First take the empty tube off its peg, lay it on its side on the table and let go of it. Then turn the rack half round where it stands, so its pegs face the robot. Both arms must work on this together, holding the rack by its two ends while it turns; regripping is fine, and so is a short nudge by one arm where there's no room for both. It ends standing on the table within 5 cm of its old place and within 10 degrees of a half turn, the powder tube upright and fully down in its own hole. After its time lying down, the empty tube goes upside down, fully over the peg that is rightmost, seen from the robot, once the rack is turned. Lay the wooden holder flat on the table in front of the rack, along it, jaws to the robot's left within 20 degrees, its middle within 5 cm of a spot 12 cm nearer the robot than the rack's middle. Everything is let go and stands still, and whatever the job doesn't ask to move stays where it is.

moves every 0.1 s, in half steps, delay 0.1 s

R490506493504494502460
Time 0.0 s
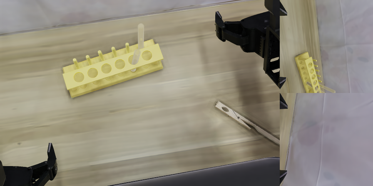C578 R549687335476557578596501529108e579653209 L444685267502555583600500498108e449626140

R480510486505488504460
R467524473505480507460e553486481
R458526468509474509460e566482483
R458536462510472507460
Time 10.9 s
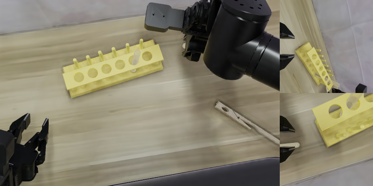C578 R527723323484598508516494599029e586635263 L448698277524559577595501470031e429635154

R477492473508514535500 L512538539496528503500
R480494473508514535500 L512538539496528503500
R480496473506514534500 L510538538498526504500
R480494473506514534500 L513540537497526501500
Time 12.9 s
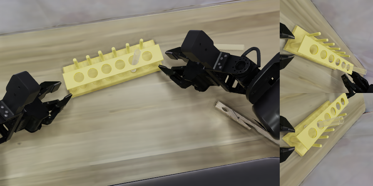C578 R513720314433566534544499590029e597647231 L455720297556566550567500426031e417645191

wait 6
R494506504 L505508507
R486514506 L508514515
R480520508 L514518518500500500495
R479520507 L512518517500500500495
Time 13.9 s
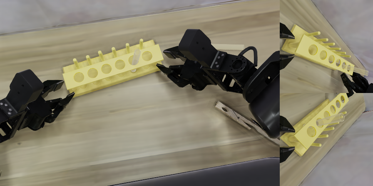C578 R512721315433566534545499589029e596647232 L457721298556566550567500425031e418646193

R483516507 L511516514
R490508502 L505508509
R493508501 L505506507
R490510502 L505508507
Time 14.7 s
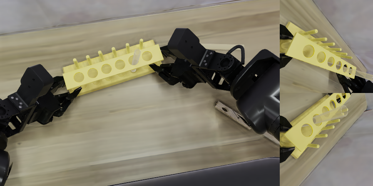C578 R508726317433566534545500589029e590649235 L460726302557566550566500425027e421648198

R494504499500500500480 L502504505502498501483
R498502499500500500480 L499502502502498501483
R499502497500500500486 L498500499500500500488
hold
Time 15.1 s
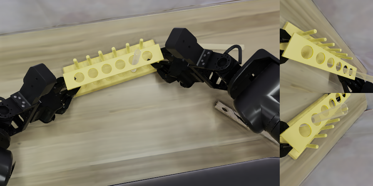C578 R506727318433566534545499589014e588649236 L461727303556565551567500426014e422649199

hold
hold
R501502498500500500506 L498500499500500500506
hold
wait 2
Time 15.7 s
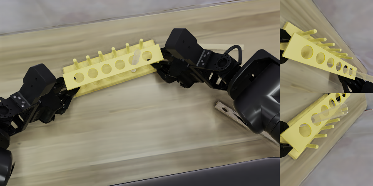C578 R506727317433566534545499589014e588649236 L461727303556565551567500425014e422648198

R498498499500496500500 L501498489
R496496500500494500500 L502494481500498500500
R492494503500490500500 L506494465500494500500
R488492507500486500500 L511494454500492500500
R484492510502486501500 L515498447500494500500
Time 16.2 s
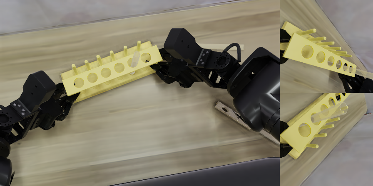C578 R505727317431566530540500592014e588649237 L461726298555566552569501427014e422648193

R480492510502486501500 L514498449500494500500
R477494507502486501500 L513500451498492499500
R474494507503486499500 L515500450498492499500
R473494505502486501500 L519502451500494500500
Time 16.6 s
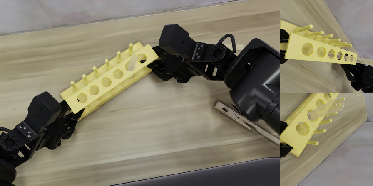C578 R502726317428566523531500595014e586648242 L464725288552566555572500431014e422646183

R471494504500486500500 L520502454500494500500
R470494503500486500500 L521500457500492500500
R468494502502486501500 L521500457500492500500
R467494500502486501500 L523502458498494499500
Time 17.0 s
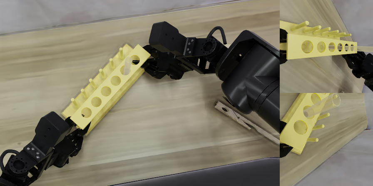C578 R496726317427566516522500598014e582647246 L467725279549566557576501435014e423644175

R465494499502484501500 L521500461500494500500
R464494496502484501500 L522500464500492500500
R462494495500486500500 L524500465500492500500
R461496492500486500500 L525500467500492500500
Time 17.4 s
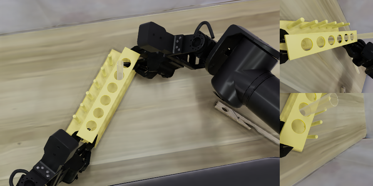C578 R490726316425566509511500599014e577646250 L471725272546566560579501438014e426643169

R461494492502486501500 L526500468500494500500
R476494495499490502500e487488523 L521500479
R479496497499492502500e490488522 L518500486499498497500
R479498497502492501500 L517500488501496498500
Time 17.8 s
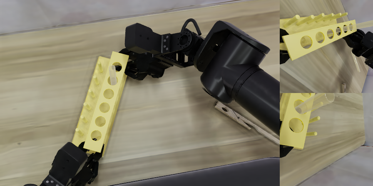C578 R484726314425566503504500600014e572645254 L475726267544566561581500441014e428641164

R477498493502492501500 L516502485
R481498493500494500500 L515502487500498500500
R485498495500494500500 L511502492
R487500496 L511504492500496500500
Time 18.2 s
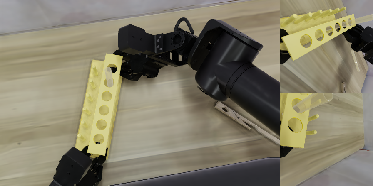C578 R481726313424566500500500600014e570644256 L477726265543565562582500443014e430641162

R487502496500494500500 L511504492
R486502493500494500500e490490515 L511506490
R490502493e495490515 L509506491
R498502495501496498516 L505506494497498501516
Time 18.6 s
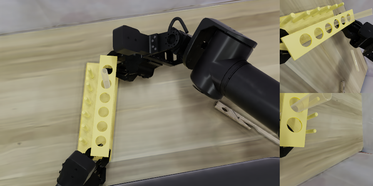C578 R478726312424565498497500600014e567643257 L478726264542565563583500444014e431641161

R502502496501498498516 L503504495497498501516
R502500501500500500512 L503500499500500500513
R500498504
hold
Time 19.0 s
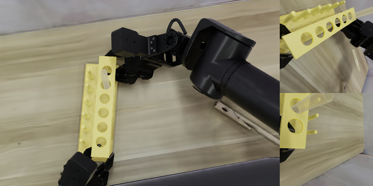C578 R478727311425566497496500600029e567643258 L479727263542566563583500445029e431641161

R496496503
R497496501
hold
hold
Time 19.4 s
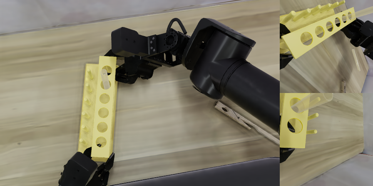C578 R478727311424565497496499600029e567642258 L479727263542566563583500444029e431640161

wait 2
R508498502 L488488483
R513498502 L478476467
R520496501 L461462466502508505500
R523496498 L451452476503518508500
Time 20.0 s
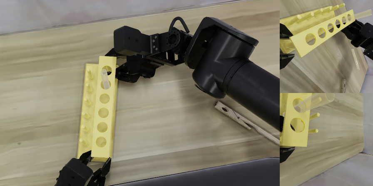C578 R479726312424566498496499600029e568642258 L477724260542566563583500444029e430638159

R518498500 L465466490501514507500
R521496499 L471472510502520510500
R528492498 L472468526505530513500
R537494498 L459462544507534517500
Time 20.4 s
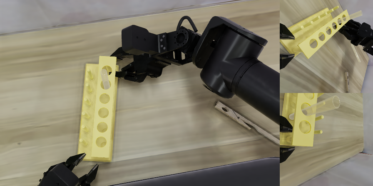C578 R484725312424565497496499600029e574642258 L470717258547568557573506432029e419632159

R536494495e540494499 L464464543507536517500
R529494485500504500500e545498490 L467466544507536517500
R525496476500506500500 L474470545507536517500
R509496462499508502500 L482476547508536515529
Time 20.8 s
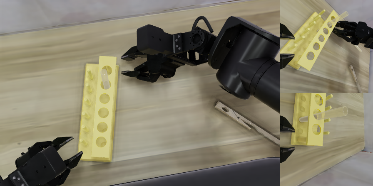C578 R490724311424565499498499600029e582642256 L463710266552571547552517416029e407630169

R503500461501512503500 L487480545506536514529
R498498459501512503500 L491486547506534516521
R499500455499510502500 L496488549507534517506
R498498459499510502500 L502492550506536516500
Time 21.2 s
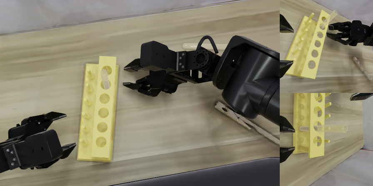C578 R491723305424565505505499600029e588643250 L461707273554575537530524408056e401630179

R498498459499512502500 L504494551506536516500
R498498459500512504500 L503494553508536515500
R498498459500510504500 L505494549506536514500
R499500460499510502500 L504494551506534516500
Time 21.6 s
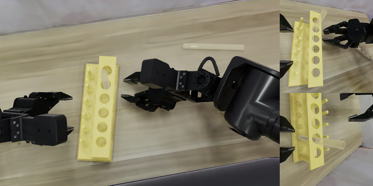C578 R491723297423563512514498599029e593645243 L462706284554581525498530405057e401633194

R499498462499512502500 L505494554506534516500
R498498459499512502500 L506494552506534514500
R498500459499510502500 L504494551506534514500
R498500459501510503500 L503494548506536516500
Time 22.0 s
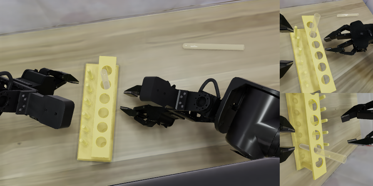C578 R491722290424562519523498597029e596646236 L463705293549586515471532410057e403635208

R499500460501512503500 L505494549506536516500
R499500457499512502500 L507494546506534516500
R499498460499512502500 L509496540506534516500
R499498462501510503500 L512498535506536516500
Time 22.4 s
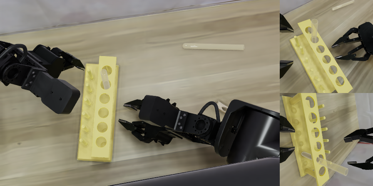C578 R490722282425561526531498595029e598647229 L464705301542591507446531422057e407634223

R499500460499510502500 L516498532506536516500
R498498459499512502500 L517498528506534516500
R498498459501512503500e502504454 L519498525506534516500
R498500459501510503500 L520500519506536516500
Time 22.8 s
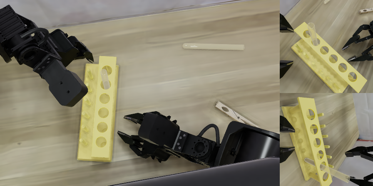C578 R490721275427560532539498592029e600647223 L468705307532595501425526440057e413632235

R498498459498512504500 L523502518506536516500
R496496462499512502500 L524502514506536516500
R492496461501512503500 L525502512506536516500
R488498461501512503500 L526502510506536516500
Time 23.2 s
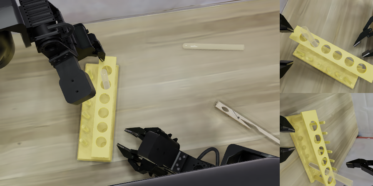C578 R490721269428559538546498589029e600647216 L472706309522597498411520460057e419630244

R483500456498512504500 L528502511506534516500
R480498464498510504500 L526502510504532515500
R481500471499508502500 L521502508503528512500
R484502477501508503500 L516500508504522511500
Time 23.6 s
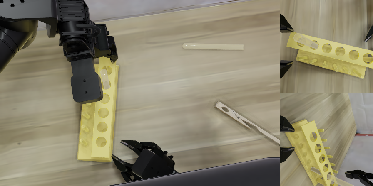C578 R488721263431557544553499585029e598648210 L477707311510599498402510484057e427627253

R490502484 L509500504502512505500
R491504487500502500500 L510500503501510503500
R491502491500504500500 L507502503502512505500
R486500487 L512500503502514505500
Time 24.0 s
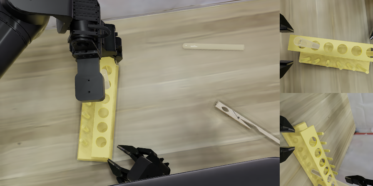C578 R485721260432556547557499582029e595649207 L479707312505600499400505496057e432625257

R487502485500504500500 L512500503502512505500
R488502488500506500500 L509500504502512505500
R490502489 L510500503502510505500
R495500493 L505500503
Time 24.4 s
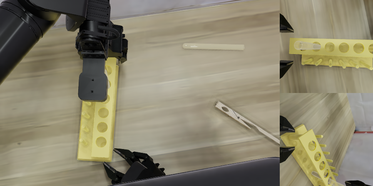C578 R483721258434556549560500580029e593649205 L481707313501600500400501505057e435623259

hold
hold
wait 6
R494508504 L497508501
R488514507 L496518503
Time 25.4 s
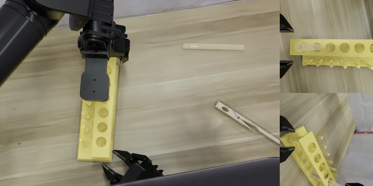C578 R483721258434556549560500580029e592649205 L482707313500600500400500506057e436623260

R480516513 L499524502498500499495
R480514515 L500522500498500499495
R482510514 L500518500
R491504509 L500510500
